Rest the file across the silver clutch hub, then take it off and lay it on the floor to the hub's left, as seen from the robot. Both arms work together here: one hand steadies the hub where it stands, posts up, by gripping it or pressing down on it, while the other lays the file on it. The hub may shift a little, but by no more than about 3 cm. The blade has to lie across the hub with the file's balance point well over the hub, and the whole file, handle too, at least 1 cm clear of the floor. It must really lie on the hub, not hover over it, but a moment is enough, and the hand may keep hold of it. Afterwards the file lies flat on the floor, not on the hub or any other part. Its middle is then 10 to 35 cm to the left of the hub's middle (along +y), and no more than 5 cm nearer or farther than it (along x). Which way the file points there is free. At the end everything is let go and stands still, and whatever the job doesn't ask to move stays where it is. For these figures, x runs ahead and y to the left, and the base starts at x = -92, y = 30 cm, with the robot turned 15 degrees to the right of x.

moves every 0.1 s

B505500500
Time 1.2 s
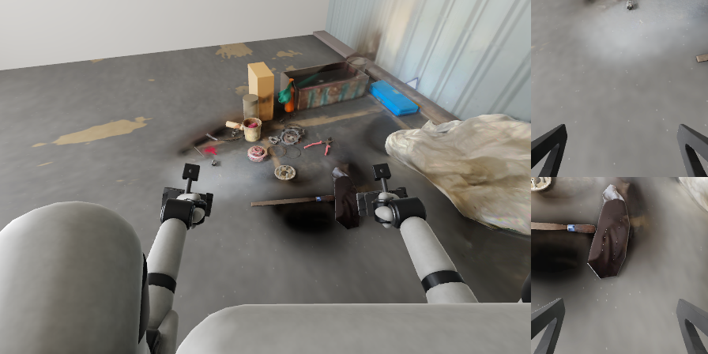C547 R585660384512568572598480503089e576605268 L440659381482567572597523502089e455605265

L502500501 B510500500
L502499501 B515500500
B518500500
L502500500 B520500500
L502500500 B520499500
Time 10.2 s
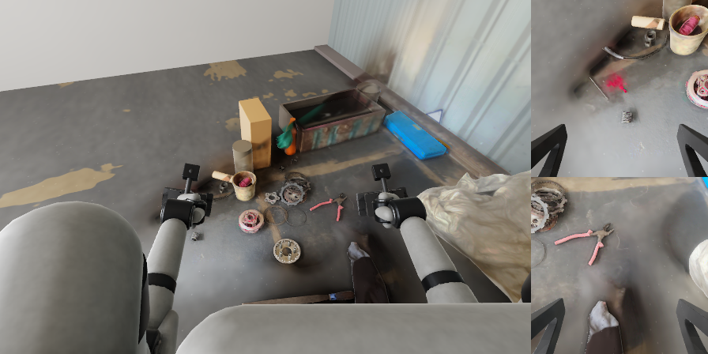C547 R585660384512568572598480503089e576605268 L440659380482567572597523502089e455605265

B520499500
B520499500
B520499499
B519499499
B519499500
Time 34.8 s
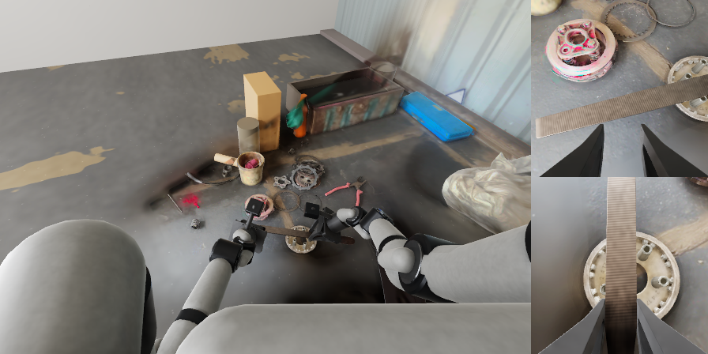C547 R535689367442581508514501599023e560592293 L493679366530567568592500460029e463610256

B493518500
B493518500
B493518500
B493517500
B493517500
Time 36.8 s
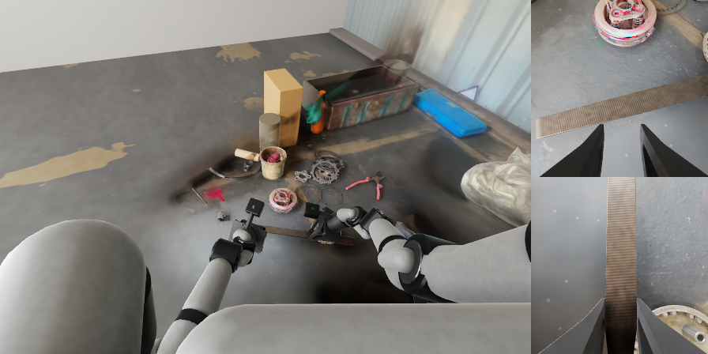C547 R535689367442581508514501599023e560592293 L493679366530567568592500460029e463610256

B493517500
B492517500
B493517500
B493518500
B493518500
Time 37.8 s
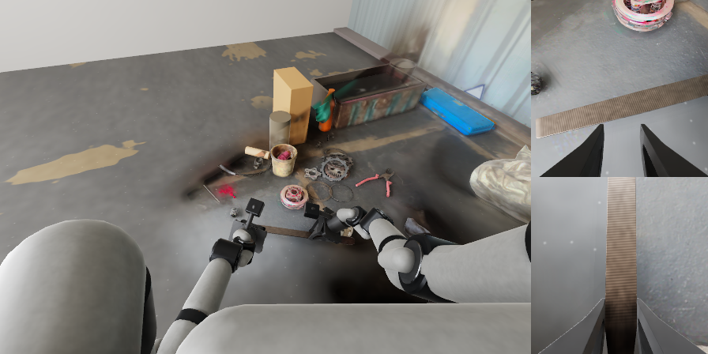C547 R535689367442581508514501599023e560592293 L493679366530567568592500460029e463610256

B493518500
B493518500
B493518500
B493518500
B493517500
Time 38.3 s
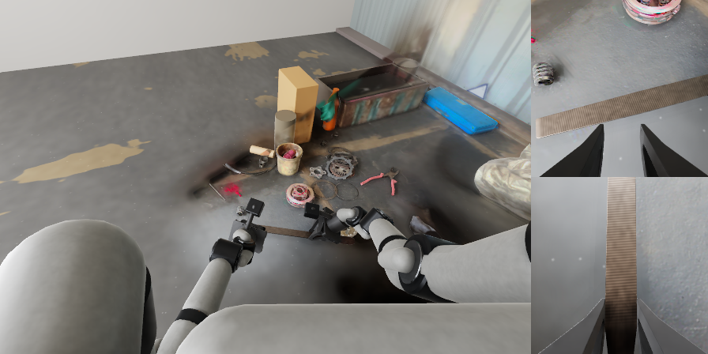C547 R535689367442581508514501599023e560592293 L493679366530567568592500460029e463610256

B493517500
B492517500
B492517500
B494513500
B496509500
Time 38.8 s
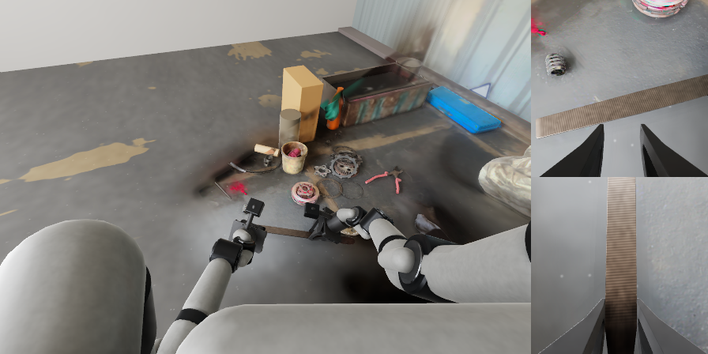C547 R535689367442581508514501599023e560592293 L493679366530567568592500460029e464610256

hold
hold
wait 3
R501504500500501500490
R503509501
R504515501
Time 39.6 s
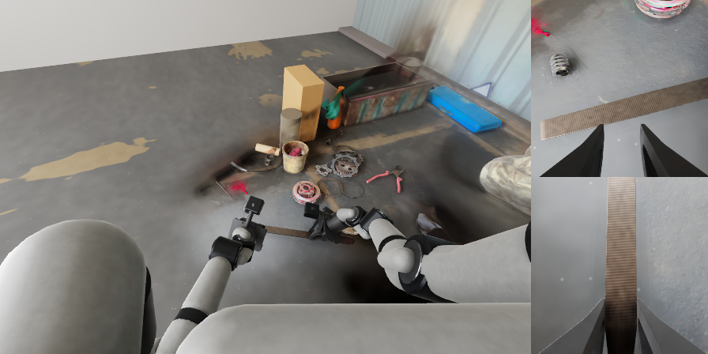C547 R535689367442581508514501599023e560592293 L493678367529567569592500460029e463610256

R505518502500501499490
R505516502 L500505497
R505512502 L501503497
R505510502 L501498499
R505509502500502499490 L500496501
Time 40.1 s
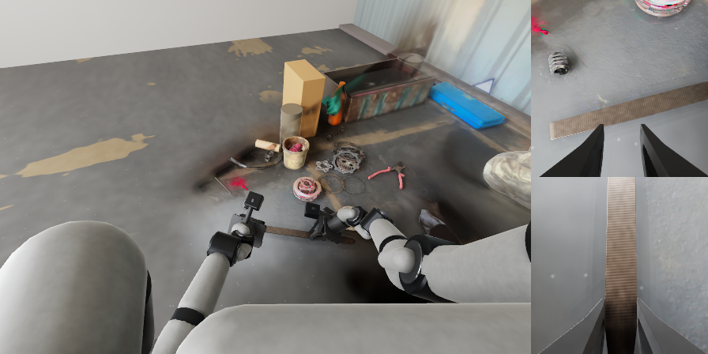C547 R535689367442581508515501599023e560592293 L493672367530566569592500460029e461610255

R506509503 L500497500
R506508503
R506508503
R506507503
R505504502
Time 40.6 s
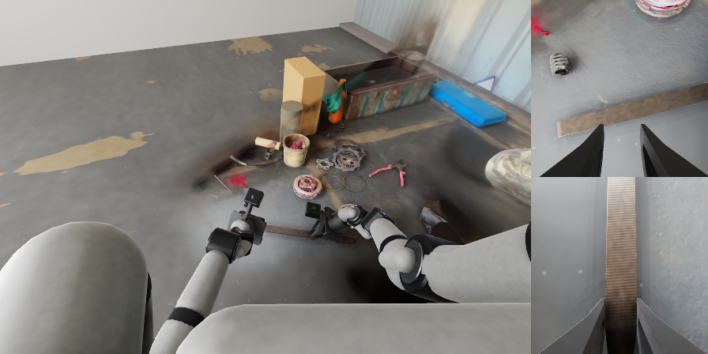C547 R536689367442581509515500599023e560592293 L493669367529566569592500460029e461610254

R504502502
R504500502
R504499502
R504499502
R504500502
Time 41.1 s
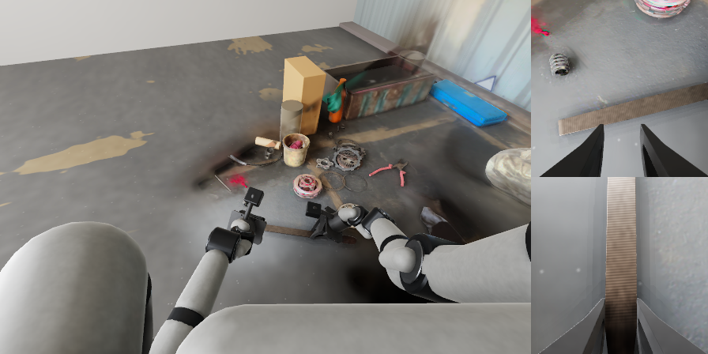C547 R536689368442581509516500599023e561591293 L493668367530566569592500460029e461610254

R503500501
R502500501
hold
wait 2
R500501500
R501503500
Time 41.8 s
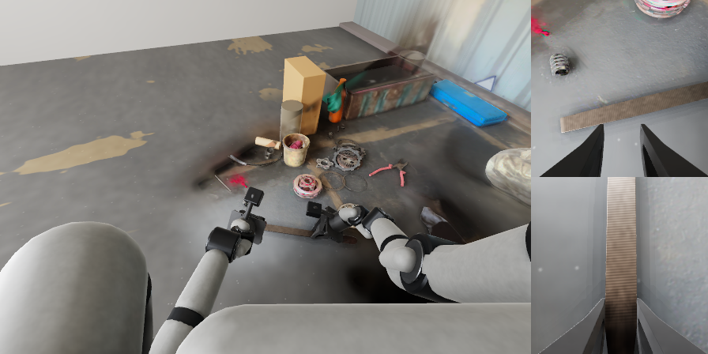C547 R537689368443581509516500599023e561591293 L493668367529567569592500460029e460610254

R500504500
R500504500 L500502500
R500503500500500500526
R500502500500500500526
R499502499500500500523
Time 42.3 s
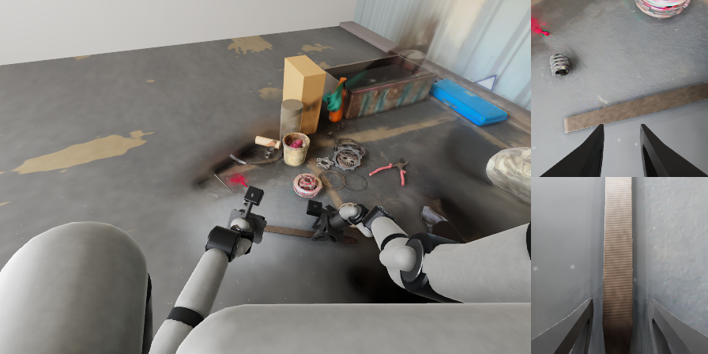C547 R537688369443581510516500599045e561591294 L493667367529566569592500460029e460609254

R499503497499500500505
R499504496
R499503497
R499503497
R499498498
R500494499
R504481500
R505476503
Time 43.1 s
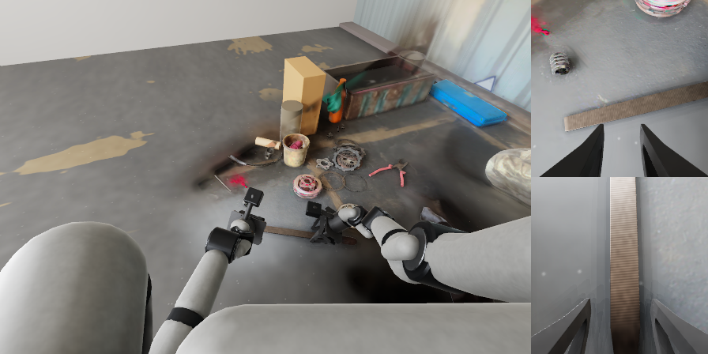C547 R536688366442581508518503598047e561589295 L493668367529567568592500460029e460609254

R508470507e481530458 Le503488503
R519462518504499498500e473559434 Le503488502
R521465502e473564431
R512480480496500502500e480547447 L500497501
R511485482497500502500e490527467
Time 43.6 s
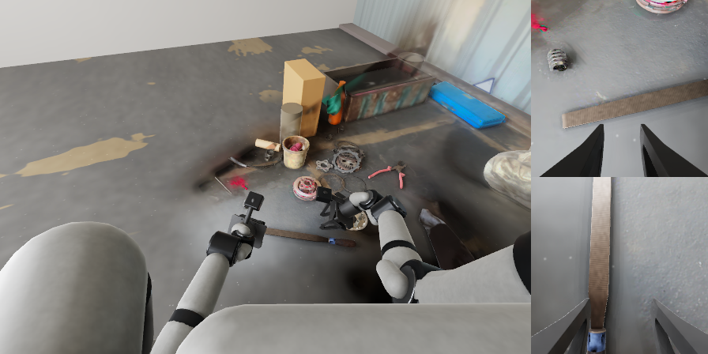C547 R544677373443582510517499599047e558598286 L493672366529567568592500461029e461610254

R505493493
hold
R499500499
hold
R498499500
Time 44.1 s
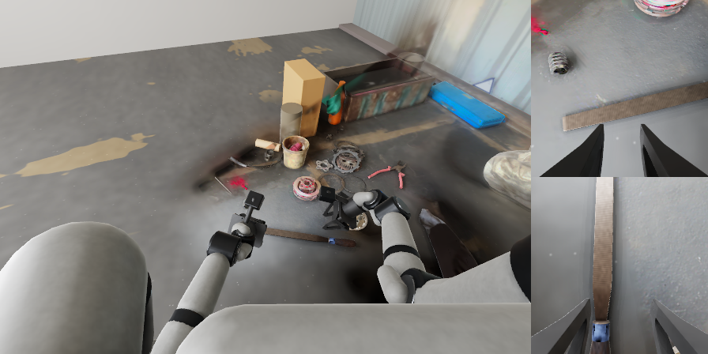C547 R545676372443581510517499599047e557600284 L493671366530567569592500460029e461610254

R499499499
hold
hold
hold
hold
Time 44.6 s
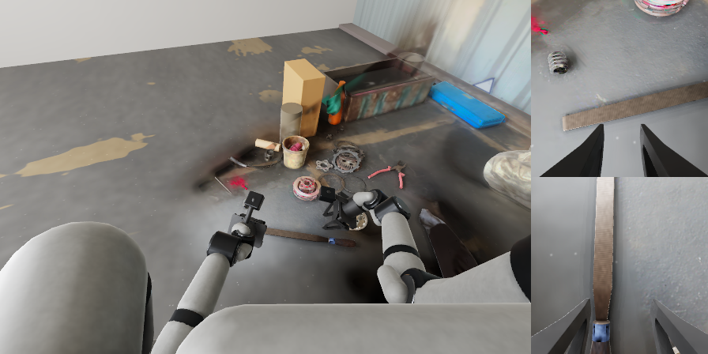C547 R545676372443581510517500599048e557600284 L493672366530567568592500460029e461610254

hold
hold
hold
hold
hold
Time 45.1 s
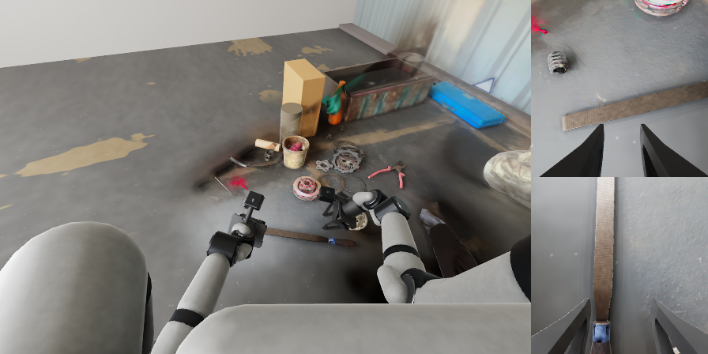C547 R545676372443581510516500599048e557600284 L493672366530567568592500460029e461610254

hold
hold
hold
hold
hold
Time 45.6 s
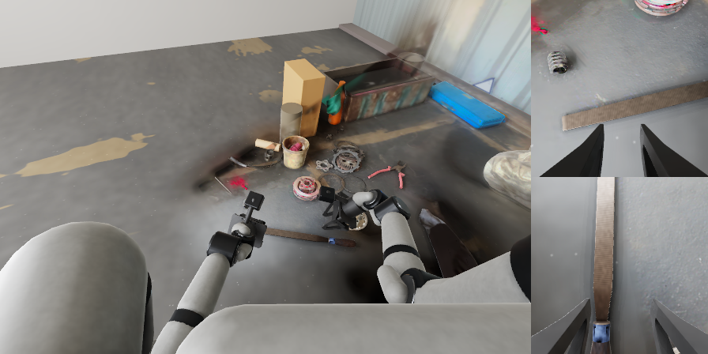C547 R545676372443581510516500599048e557600284 L493672366530567568592500460029e461610254

done
